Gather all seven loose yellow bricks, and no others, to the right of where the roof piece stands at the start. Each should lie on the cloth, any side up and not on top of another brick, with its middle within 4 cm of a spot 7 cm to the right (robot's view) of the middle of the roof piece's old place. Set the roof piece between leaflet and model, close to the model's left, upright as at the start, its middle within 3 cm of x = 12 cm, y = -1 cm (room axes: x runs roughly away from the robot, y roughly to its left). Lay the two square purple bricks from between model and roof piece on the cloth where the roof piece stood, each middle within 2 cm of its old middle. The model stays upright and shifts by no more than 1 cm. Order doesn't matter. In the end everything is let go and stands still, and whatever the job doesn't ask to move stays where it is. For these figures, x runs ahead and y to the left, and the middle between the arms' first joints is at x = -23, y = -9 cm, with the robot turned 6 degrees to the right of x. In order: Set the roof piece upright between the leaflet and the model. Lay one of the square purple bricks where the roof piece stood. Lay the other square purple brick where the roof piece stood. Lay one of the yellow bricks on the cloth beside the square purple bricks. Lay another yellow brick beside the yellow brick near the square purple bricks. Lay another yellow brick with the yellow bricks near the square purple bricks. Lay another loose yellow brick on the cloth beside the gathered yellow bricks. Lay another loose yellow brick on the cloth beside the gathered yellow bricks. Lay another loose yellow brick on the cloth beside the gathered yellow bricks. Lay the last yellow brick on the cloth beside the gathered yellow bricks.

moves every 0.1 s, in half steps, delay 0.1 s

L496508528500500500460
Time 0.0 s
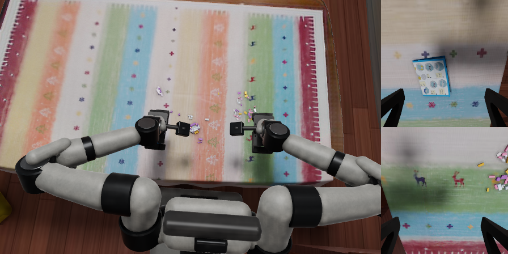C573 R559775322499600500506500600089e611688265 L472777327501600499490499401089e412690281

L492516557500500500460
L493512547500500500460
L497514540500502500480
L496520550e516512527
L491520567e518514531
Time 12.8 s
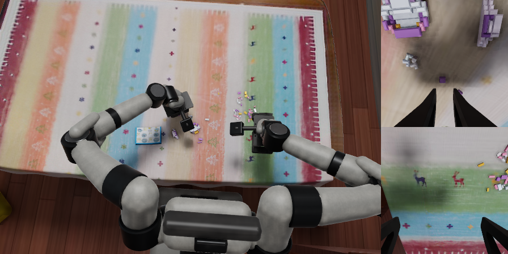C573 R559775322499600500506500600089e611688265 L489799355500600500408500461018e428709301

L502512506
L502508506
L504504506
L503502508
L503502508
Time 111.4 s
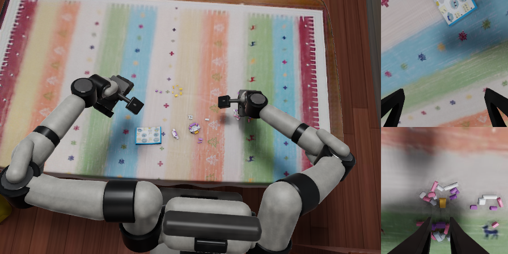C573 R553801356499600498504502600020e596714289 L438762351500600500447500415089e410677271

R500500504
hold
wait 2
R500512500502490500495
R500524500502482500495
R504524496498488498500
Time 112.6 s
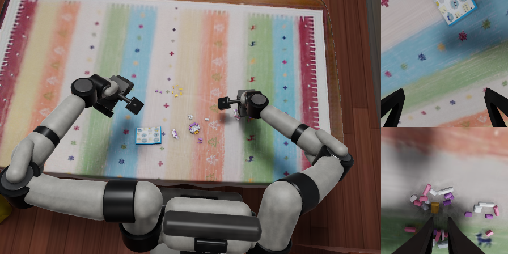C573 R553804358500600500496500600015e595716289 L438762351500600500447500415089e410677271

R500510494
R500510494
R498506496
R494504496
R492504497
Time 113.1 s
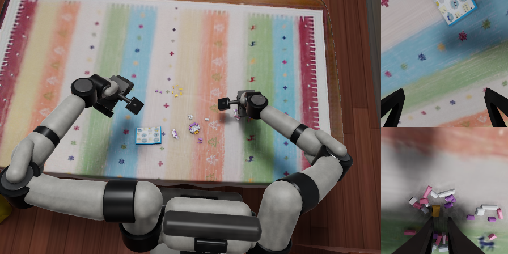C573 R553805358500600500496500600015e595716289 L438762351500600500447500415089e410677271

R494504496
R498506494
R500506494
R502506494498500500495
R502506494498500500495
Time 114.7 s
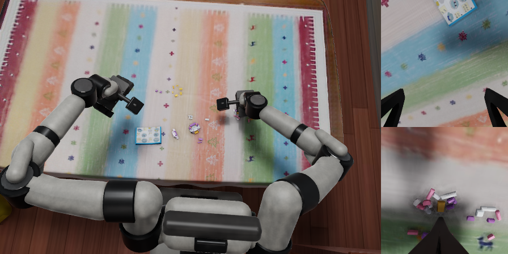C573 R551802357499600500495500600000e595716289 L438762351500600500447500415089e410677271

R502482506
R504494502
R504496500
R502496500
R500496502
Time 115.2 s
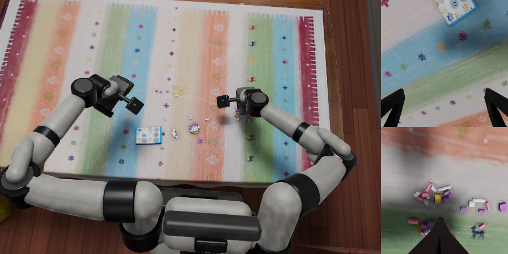C573 R552799358499600500494499600000e596713289 L438762351500600500447500415089e410677271

R498496502
R498496502
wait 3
R500498500500484500521
R498496500500466500521
R502496502500458498515
R508500501500460496500
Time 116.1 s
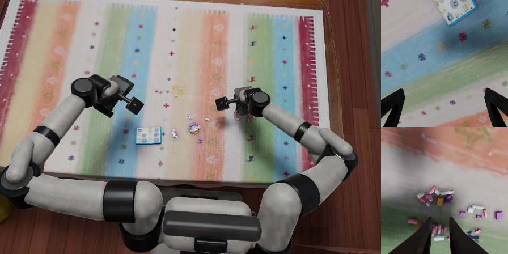C573 R550798358498600500480500598019e597712289 L438762351500600500447500415089e410677271

R510502501502462496500
R508500501502460498500
R506500502500460498500
R508502501500460498500
R504502502500460498500
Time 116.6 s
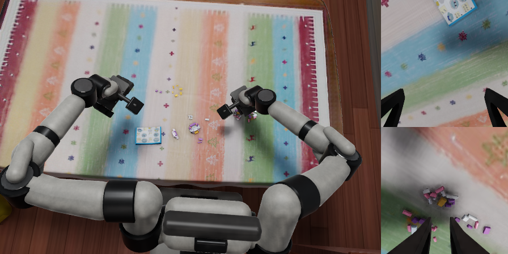C573 R549798357499600499446500584020e597709289 L438762351500600500447500415089e410677271

R500500502502460498500
R502500504502460498500
R496498504502458500500
R496500504502458500500
R494496506502460502500
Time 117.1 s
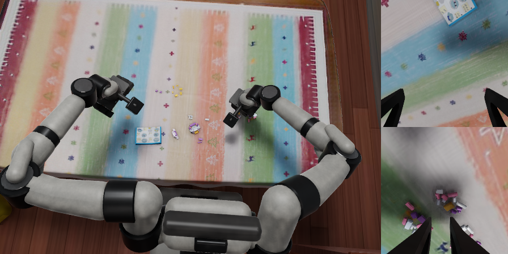C573 R550799355501600498420502559020e596708290 L438762351500600500447500415089e410677271

R493496509502460502500
R495498508502460500500
R494498506502460500500
R492496505502458502500
R492496507502458502500
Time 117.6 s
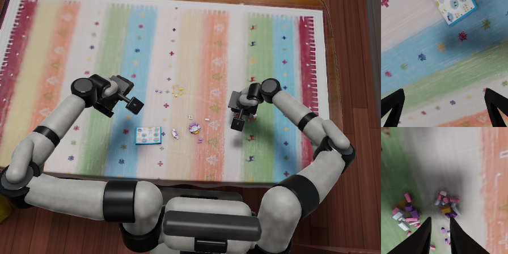C573 R548799355502600498404502527020e593708293 L438762351500600500447500415089e410677271

R492498505500460502500
R494502504500476502500
R498508504500492500500
R500510502
R500512502
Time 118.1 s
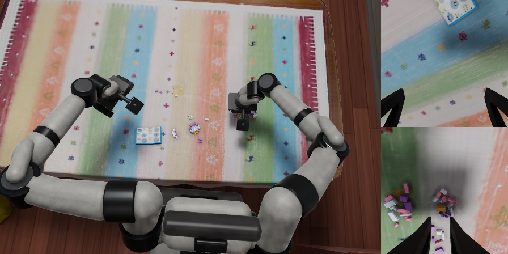C573 R548799356502600499400502506020e590709296 L438762351500600500447500415089e410677271

R500514500
R500510498
R500504498
hold
hold
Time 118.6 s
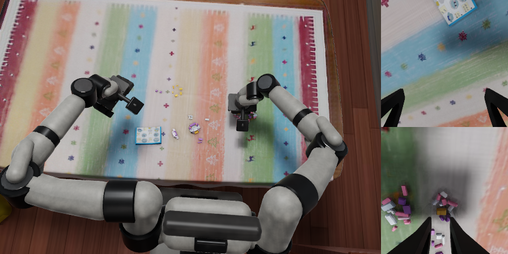C573 R548800356502600499400502506020e590710296 L438762351500600500447500415089e410677271

R500514502500500502495
R502524502500500502495
R502524498500500500495
R500516496
R498508500
R498508500
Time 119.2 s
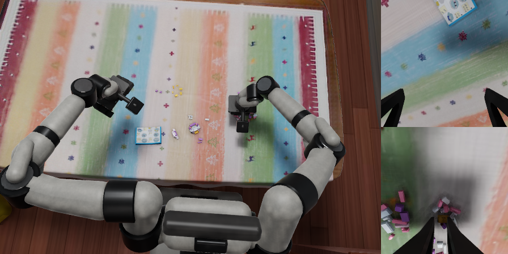C573 R548804356502600500400502506014e589712296 L438762351500600500447500415089e410677271

R498508500
R500508500
R500508502
R500508502
R500506502
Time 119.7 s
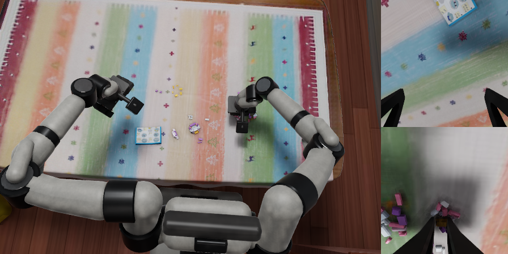C573 R548805356502600500400502505014e589713296 L438762351500600500447500415089e410677271

R500508500
R502506498498500502495
R502506498498500500495
R504506498498500500495
R504506498500500500495
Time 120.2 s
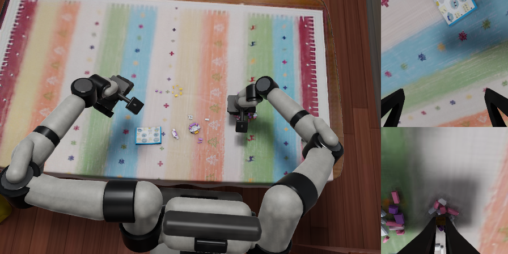C573 R547805357501600500400501506010e588713296 L438762351500600500447500415089e410677271

R504506498500500498495
R504496500500500500507
R506484506
R504468504
R504452504
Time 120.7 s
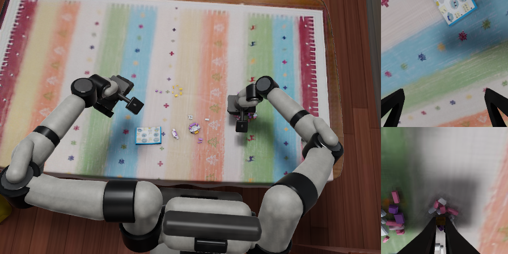C573 R547804357500600499400500506010e588713296 L438762351500600500447500415089e410677271

R504462504
R502484502
R502500496
R502502494
R502500494
R502500494
R500500496
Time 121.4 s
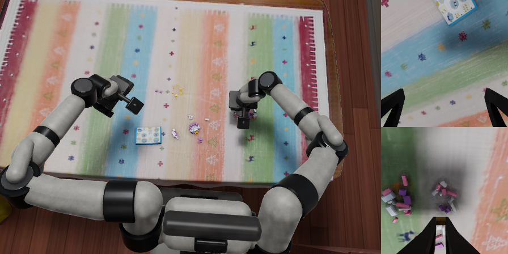C573 R548798358500600501400500506010e589709296 L438762351500600500447500415089e410677271

hold
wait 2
R471494510500512500500
R443490522500526502500
R444490524502524504500
R444492526504520502500
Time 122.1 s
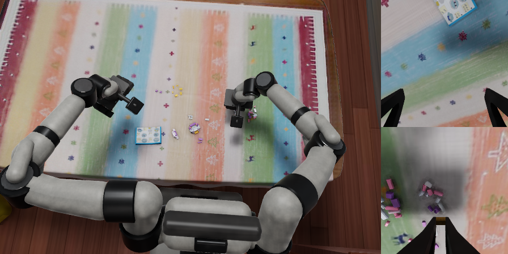C573 R542798359500600499401500516010e588710297 L438762351500600500447500415089e410677271

R440496528504524502500
R428498529502524504500
R424500528502524504500
R428502529502528502500
R432500531502528504500
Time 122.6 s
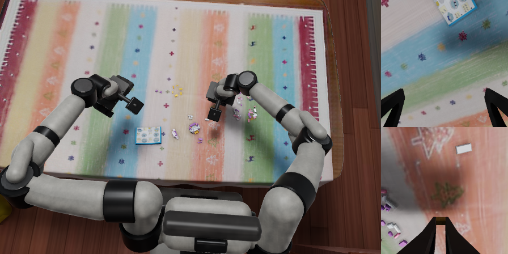C573 R526797366499600502406498535010e581713301 L438762351500600500447500415089e410677271

R430498531502526504500
R430500531502526504500
R430500529502526504500
R428500529502526504500
R430500531502528502500
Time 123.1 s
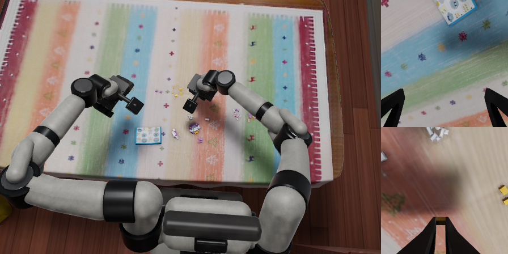C573 R509797372497600504417495555010e569718305 L438762351500600500447500415089e410677271

R430500531502528502500
R428502529502528504500
R428506529504530504500
R443508522502524502500
R451516518502528504507
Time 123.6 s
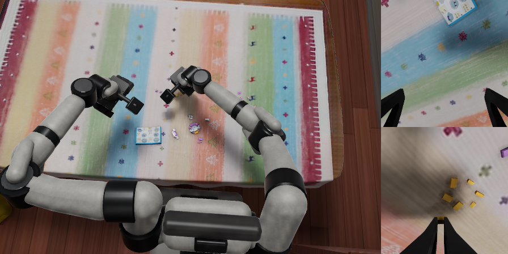C573 R493798379497600506432493573007e553721308 L438762351500600500447500415089e410677271

R457526521504536506500
R471532512502524504500
R484530501500508502500
R496516504
R500510504
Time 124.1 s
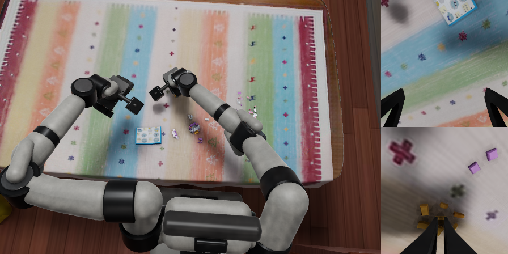C573 R486804381497600508446492583007e541723308 L438762351500600500447500415089e410677271

R500506504502502500514
R502506502502502500509
R502504502
R502504502
hold
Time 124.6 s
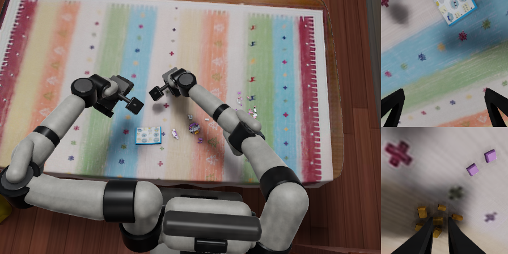C573 R486805382496600509445491583016e540723308 L438762351500600500447500415089e410677271

R502504502
R506494506
R509484509
R506464496
R505446480
R504430474500498500540
R508422477500500498540
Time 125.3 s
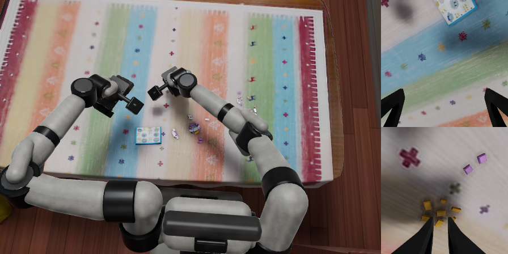C573 R485798379495599509446490583022e546723308 L438762351500600500447500415089e410677271

R513422483500502498540
R507424479500500498540
R507456487500500498530
R506484498502500498514
R506500500
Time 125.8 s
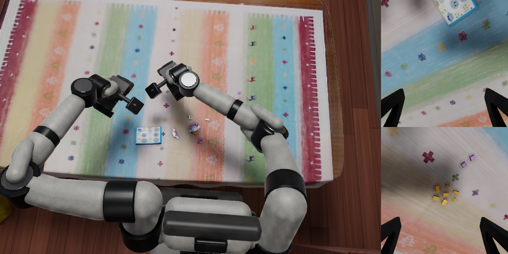C573 R485782375495599510446489583088e555718309 L438762351500600500447500415089e410677271

R504500498
hold
hold
hold
hold
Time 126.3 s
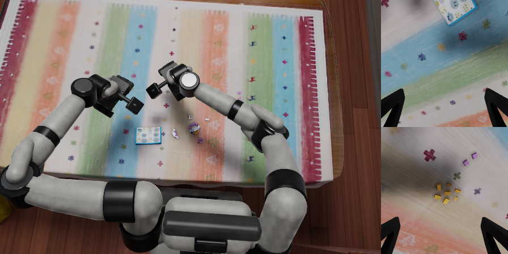C573 R486783375495599510446489584089e555718309 L438762351500600500447500415089e410677271

hold
hold
hold
hold
hold
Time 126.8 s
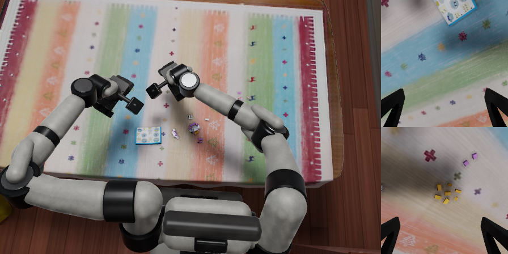C573 R486783375495599509446490584089e555718309 L438762351500600500447500415089e410677271

hold
hold
hold
hold
hold
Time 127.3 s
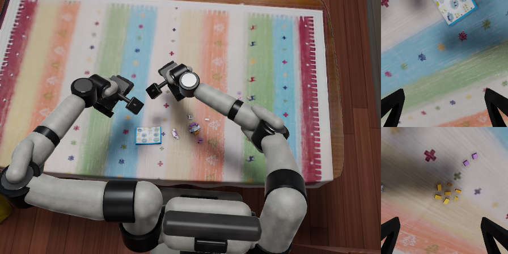C573 R486782375495599509446490584089e555718309 L438762351500600500447500415089e410677271

done
